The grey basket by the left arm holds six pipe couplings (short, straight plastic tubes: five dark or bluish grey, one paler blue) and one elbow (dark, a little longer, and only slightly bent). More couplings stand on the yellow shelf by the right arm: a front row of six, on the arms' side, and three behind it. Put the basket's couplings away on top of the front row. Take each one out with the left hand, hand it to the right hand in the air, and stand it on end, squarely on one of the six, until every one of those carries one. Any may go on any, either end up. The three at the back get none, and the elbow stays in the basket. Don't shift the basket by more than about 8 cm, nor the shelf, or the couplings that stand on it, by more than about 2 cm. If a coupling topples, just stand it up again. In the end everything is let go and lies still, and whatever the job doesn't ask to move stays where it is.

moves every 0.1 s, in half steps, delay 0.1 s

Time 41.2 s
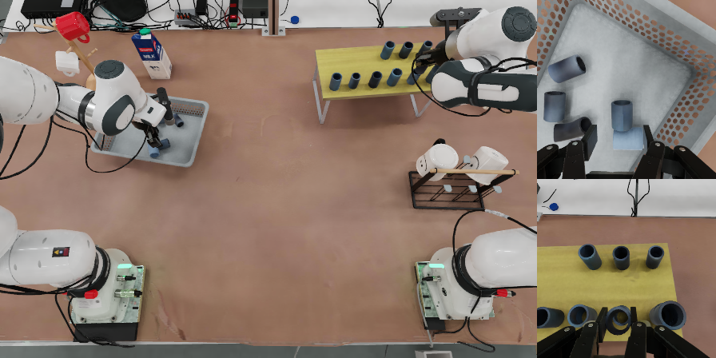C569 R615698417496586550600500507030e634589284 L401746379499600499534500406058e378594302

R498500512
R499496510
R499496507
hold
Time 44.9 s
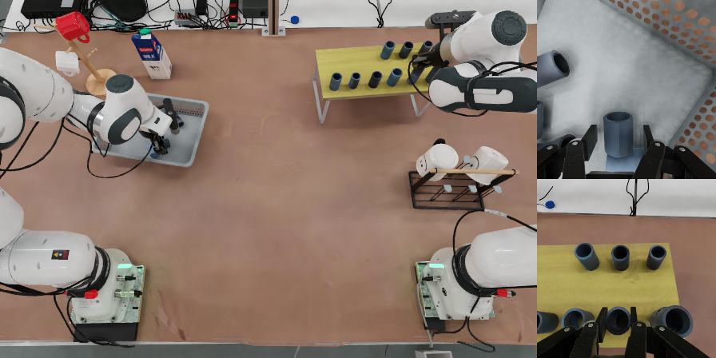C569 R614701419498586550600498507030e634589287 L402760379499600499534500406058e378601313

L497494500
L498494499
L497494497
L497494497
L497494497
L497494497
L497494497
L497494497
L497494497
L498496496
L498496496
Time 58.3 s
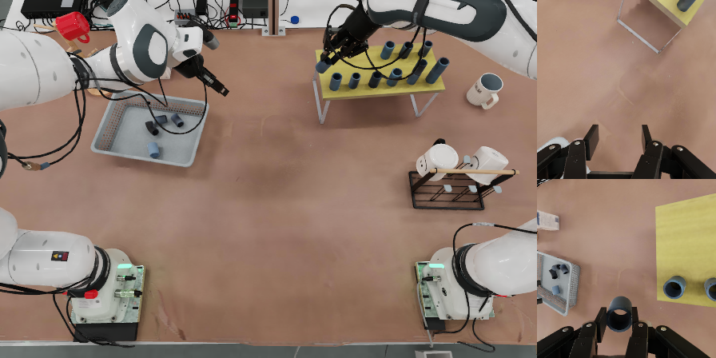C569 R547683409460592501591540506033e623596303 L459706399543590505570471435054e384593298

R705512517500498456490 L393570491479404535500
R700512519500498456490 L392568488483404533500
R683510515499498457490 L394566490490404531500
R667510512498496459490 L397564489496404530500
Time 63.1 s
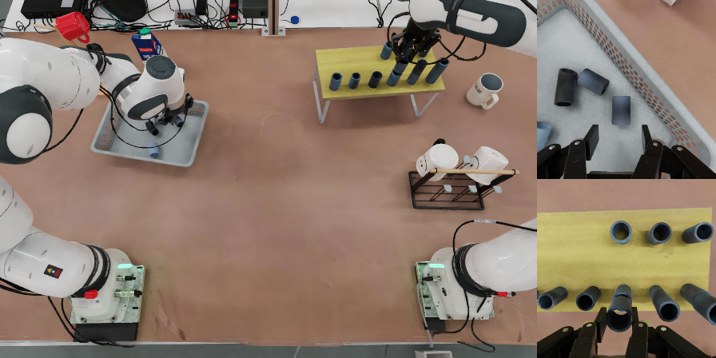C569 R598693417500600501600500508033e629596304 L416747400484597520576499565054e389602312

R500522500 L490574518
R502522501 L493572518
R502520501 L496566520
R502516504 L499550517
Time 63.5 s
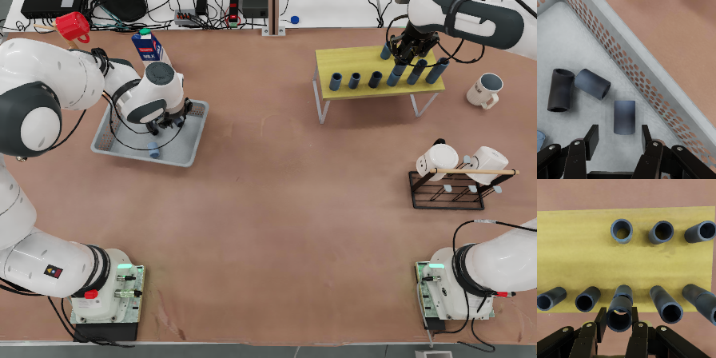C569 R598695416500600502600500508033e628596304 L413755401485597519576499565054e390605316

R502514504 L500540513
R502510504 L501528511
R502510504 L502520510
R502510504 L504516511
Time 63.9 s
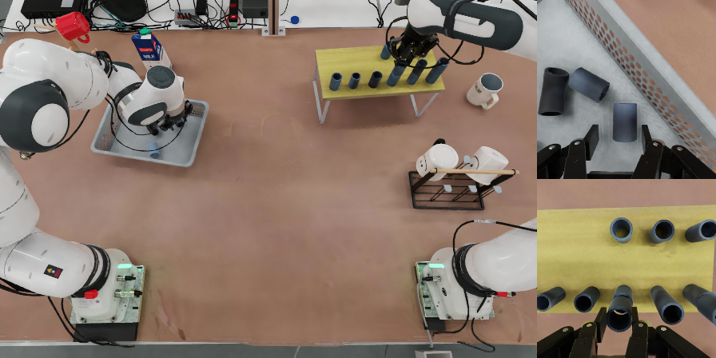C569 R598696416500600502600500508033e628596304 L413758401485597519576499565054e391607319

R502510504 L504516511
R502508504 L504516511
R500506503 L504516511
L504516508
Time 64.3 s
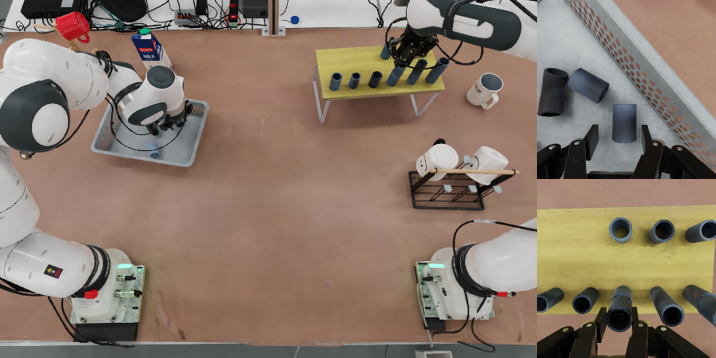C569 R598697416501600502600499509033e628596305 L413758401485597519576499565054e391607319

L505514507
L505510504
L503504503
hold
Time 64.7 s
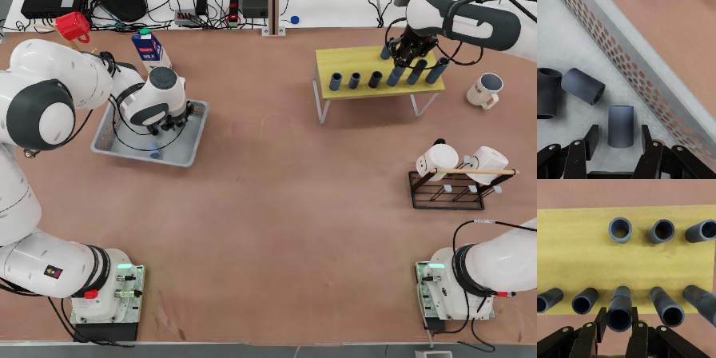C569 R598697416501600502600499508033e628596305 L413760402484597519576499565054e392608321

L498496499
L497494497
L497496497
L498496496
L500496497
L500496497
L500496497
L500496497
L500496497
L500496497
L500496497
L500496497
L498496496
L498498496
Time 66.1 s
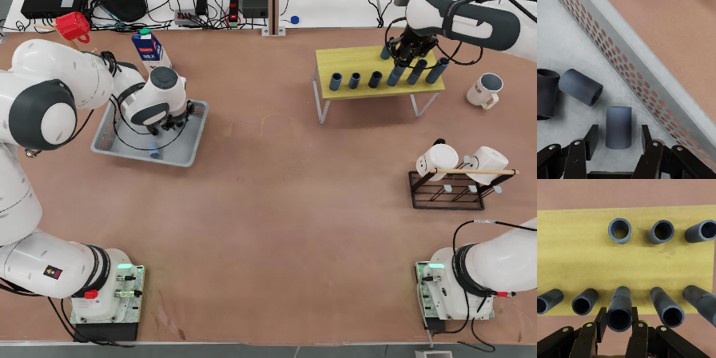C569 R598697417501600502600499508033e628596305 L413760403484597520576499565054e392609321

L499498494
L498500493
L498500493
L498500496
hold
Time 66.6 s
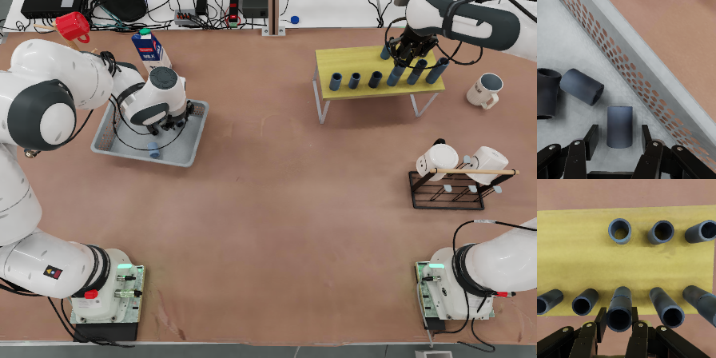C569 R598697417501600502600499508033e628596305 L413760402484597519576499565054e392608321

hold
hold
R500500500500500500517 L500500500499500502460
R500500500500500500517 L500500500499500502460
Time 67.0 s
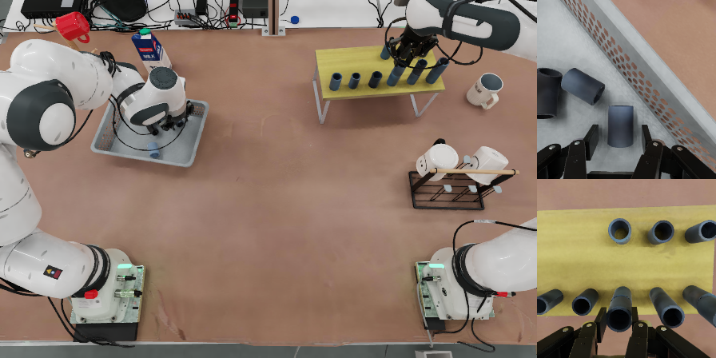C569 R598697417501600502600499508033e628596305 L413760402484597519576499565054e392608320

R500500500500500500517 L500500500499500502460
R500500500500500500510 L500500500499500502463
L500500500499500502471
R500496500 L500500500499500502471
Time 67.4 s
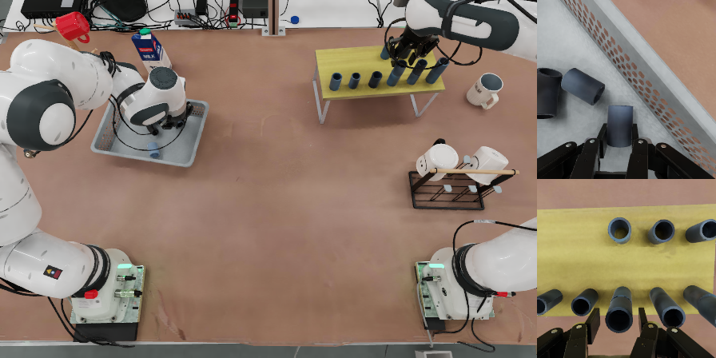C569 R598698417501600501600499508049e628596305 L413760402484597519576499565030e392608320

R500494500 L500500500499500502471
R500496500
hold
L502500504
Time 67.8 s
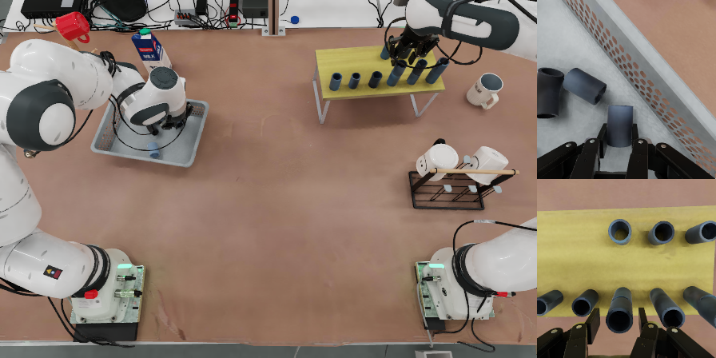C569 R598697417501600502600499508049e628596305 L413760402484597519576500565030e392608320

L502500504
R500492497 L503490503
R500484497 L506482499
R501462496 L511454493
R501442496 L513428487
R498430490 L522398480498506496490
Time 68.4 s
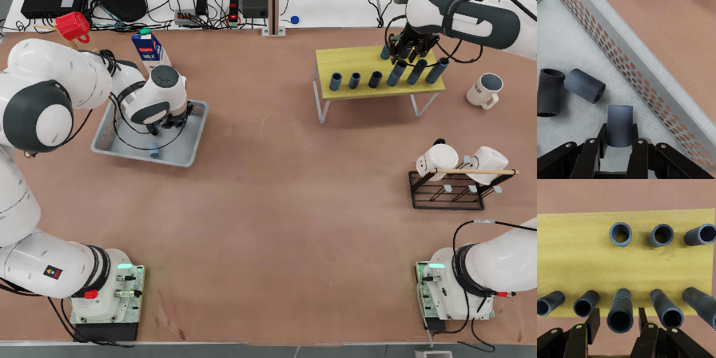C569 R598694418501600502600499508049e628596305 L414756402483597520576501565030e391606317

R493424489500500503500 L527376471495510493490
R476438482499500510500 L535376464493526489490
R457456477497500516500 L538384464490538487490
R426472470497502526500 L547408469490558481490
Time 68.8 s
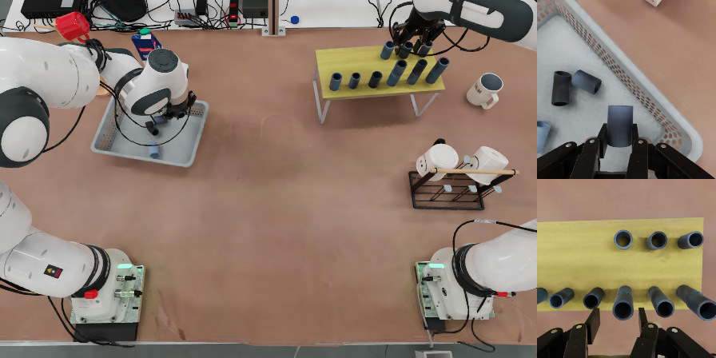C569 R596685418499600503600500508049e628595303 L422738400488597519583500557030e388599308

R402480465495502535500 L553428477488570477490
R374480460494502542506 L568438484493582474490
R357478459496500546506 L580442491496590471490
R346476457497500547514 L593436497504592470490
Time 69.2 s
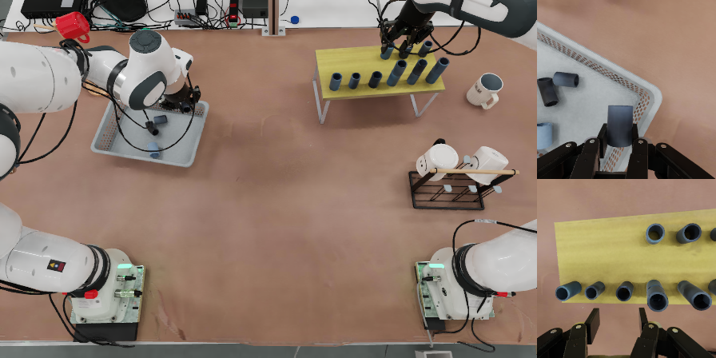C569 R580682414483599501598517506056e628595302 L433726397506599514598491520030e385594300

R340474455500500547508 L602430502510594466490
R341474453500500547509 L609422510518594466490
R342474452500500547500 L608418514522592464490
R345474451498500546500 L607418516528590463490
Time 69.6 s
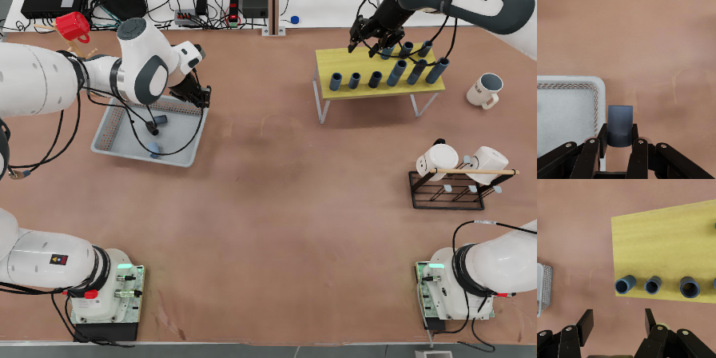C569 R555679409462592499592538505065e626595301 L450716396529595510592475470030e384593297

R347474453498502546500 L605418515531588463490
R348474457498502546500 L605418518536584463490
R350476461498502546500 L605418518541582461490
R364482467500502544500 L600422521546578460490
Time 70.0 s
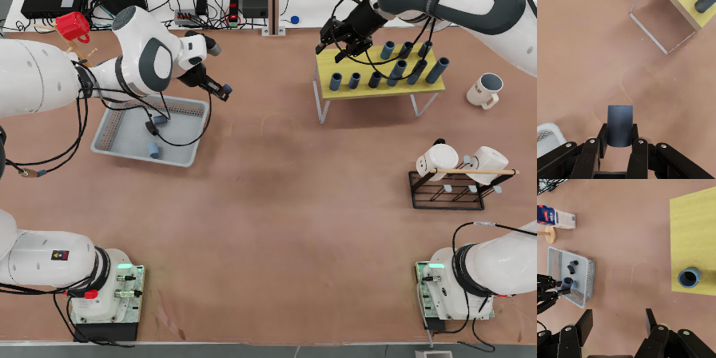C569 R534675403445583498583555503065e624595300 L466705395548588507566469432030e384593296

R373486474500502544500 L594428524547574459490
R390494481499502538500 L582438527548566462490
R404498487499502536500 L574448530546558460490
R414508493500504528500 L563458534541546464490
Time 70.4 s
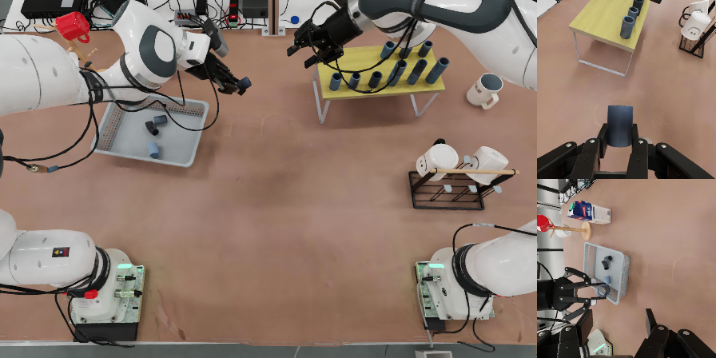C569 R514672398429571497571571503065e621596301 L481693394565576503527481406030e385593297

R419514497499504523500 L554466535535536467490
R425524502502504517500 L540476536526524475490
R427530507503502513500 L529482534521516478490
R433532512502502510500 L516488534513508485490
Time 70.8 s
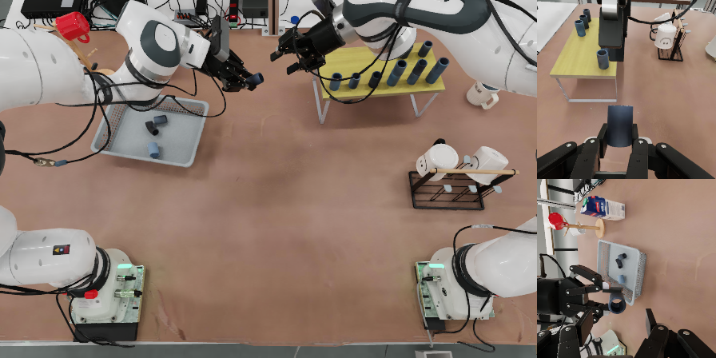C569 R502675395423564497564577502065e617598305 L490687394575566501503498400030e384594299

R439534514501502508500 L506494534507502488490
R449528517501504508500 L500496534503498490490
R456524518501504508500 L499498533501496490490
R465516517501504508500 L497500531499494492490
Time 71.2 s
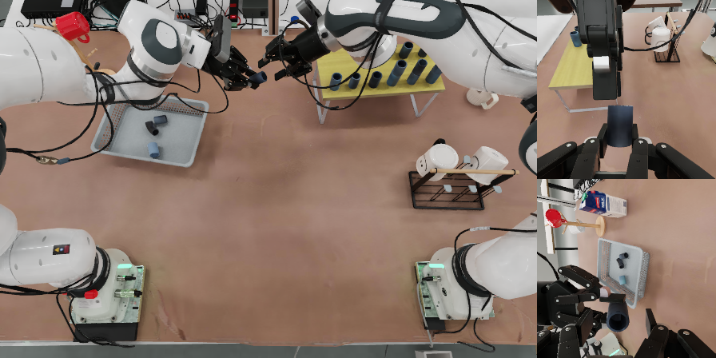C569 R495680395423564496564577501065e614601308 L491686394576565500499501400030e384594301

R472508515502504507500 L496502533499494492490
R480502515502504507500 L497502529498494493490
R487498513502504507500 L498504522499496494490
R491496514502504507500 L503502513
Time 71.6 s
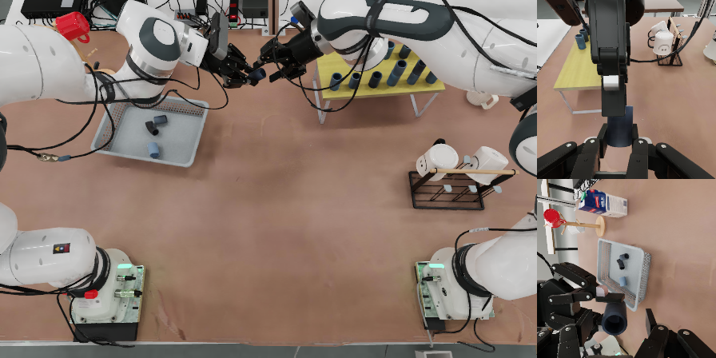C569 R492682395423564496564577501065e613603310 L490687397579562501501500400030e383595303

R493496512502504507500 L503500505
R493498512502504507500 L503498500
R494498510502504507500
R495500509
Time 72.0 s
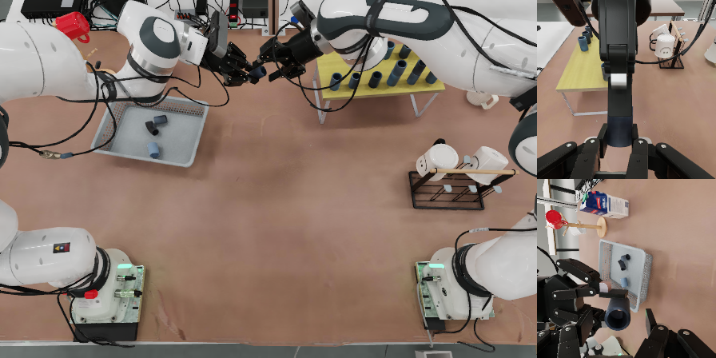C569 R492681396422562498562578501065e612603310 L491687398579561501501500400030e383596304

R498502506 L497500497
L495502496
L495502496
L495502496
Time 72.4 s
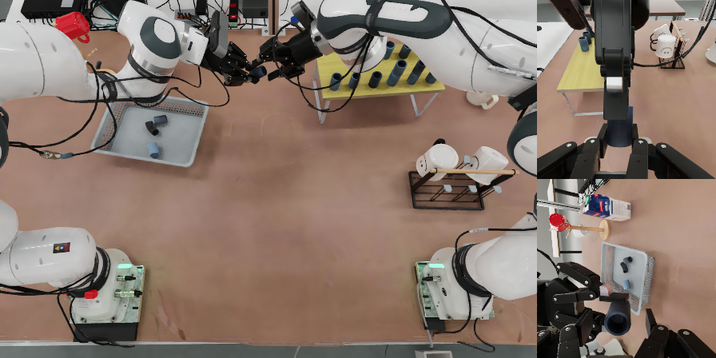C569 R491682396421561499561579501065e612603310 L491686398579561502502501400030e383596304

L497502495
L497502495
L497502495
L497502495
L497500495
L495500496
L497498497
hold
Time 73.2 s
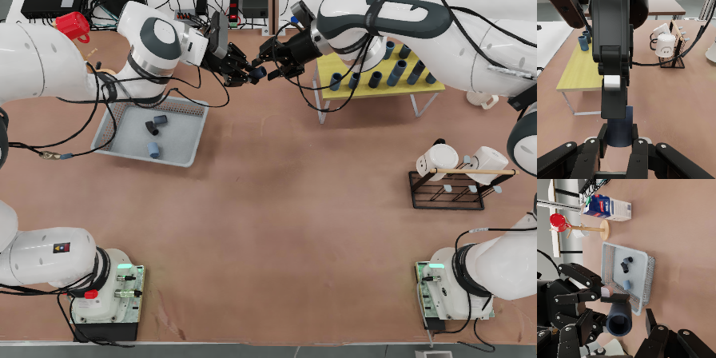C569 R491682396421561499561579501065e612603311 L491687398579561502502501400030e383596304

hold
hold
hold
hold
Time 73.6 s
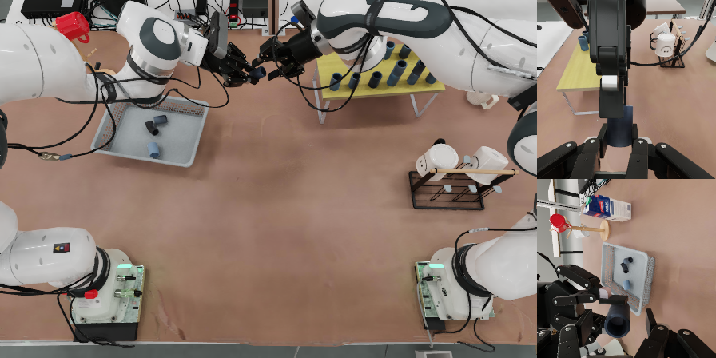C569 R491682397421561499561579501065e612603311 L491686398579562502502501400030e383595303

hold
hold
hold
R501500498500498500460
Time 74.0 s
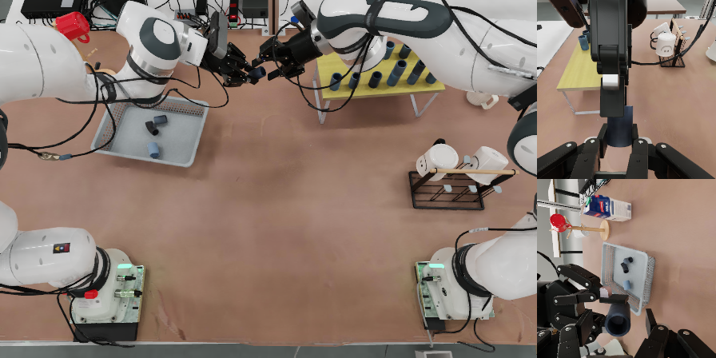C569 R491682397421561499561579501065e612603311 L491687398579562502502501400030e383595303

R501500498500498500460
R501500498500500500460
R500500497498500499460
R500500497498500499469
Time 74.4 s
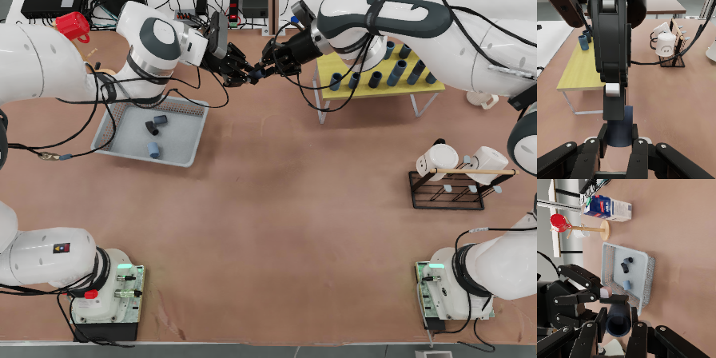C569 R491681397421561499561579501030e612603311 L491687398579562502502501400030e383595303

R500502497498500499471
R500502497498500499471
R500500497498500499471
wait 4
L502500501500500500519
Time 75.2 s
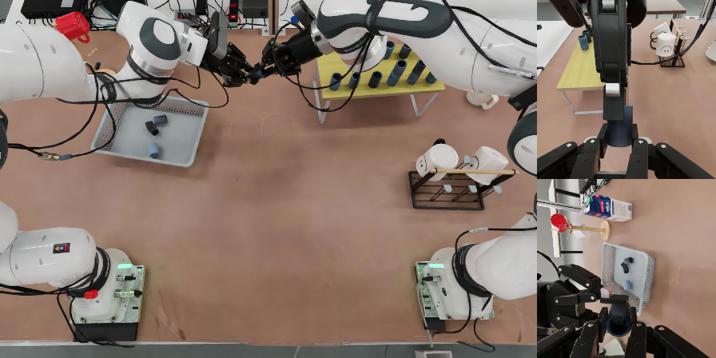C569 R491681397421561499561579501030e612603311 L491687398579562502502501400030e383595303

L502500501500500500519
L502500501500500500519
L502500501500500500512
hold
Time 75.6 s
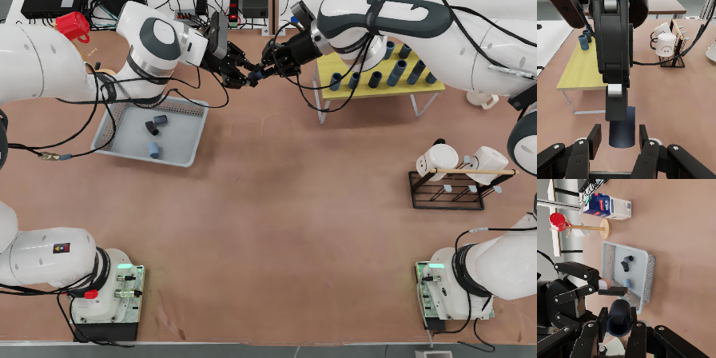C569 R491681396421561498561579500030e612603311 L491687398579562502502501400048e383595303

R502500504
R502500504
R502500504
R502500504
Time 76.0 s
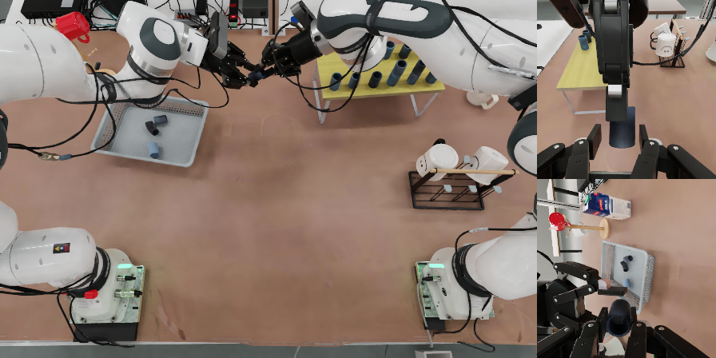C569 R491681396421561498561579501030e612603310 L491687398579562502502501400048e383595303

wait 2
R507498504 L494500501
R515498504 L487502500
R542494506503500497490 L463504498503502503500
R567490507502500494490 L439508496503504505500
R609492510503498481490 L405518486514514514500
R643496507500496472490 L377530476522522524500
R671504510501496459490 L353550461532534537500
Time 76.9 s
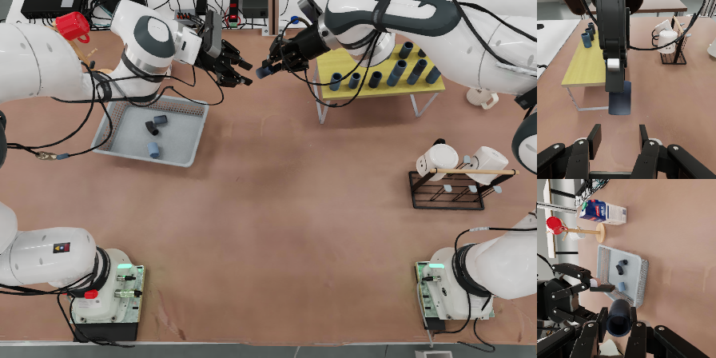C569 R502681400426567499567574503030e615601309 L483688400577564503499505400048e382594301

R687508513500498450490 L336564449540544546500
R697514516500498448490 L321578439542552553506
R700518519499498445490 L311586433540556555506
R701522522498498446490 L302592431538560555509
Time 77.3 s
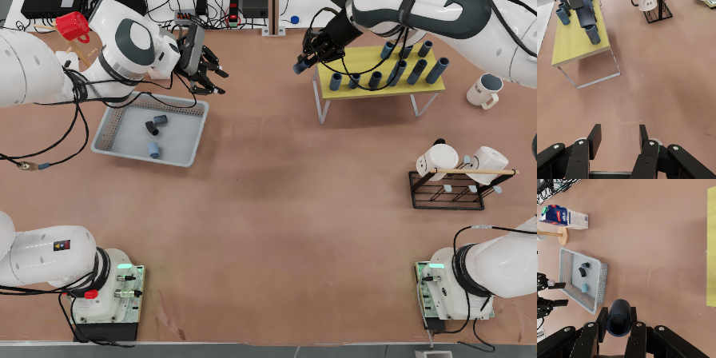C569 R530682406447585500585553505030e620597305 L461698396562579503475522406054e381592294

R699524523498498446490 L298594430535562555500
R693522525498496446490 L298594430530564554500
R684520526498496446490 L299592431528566554500
R660520524497496451490 L304592435525568555500
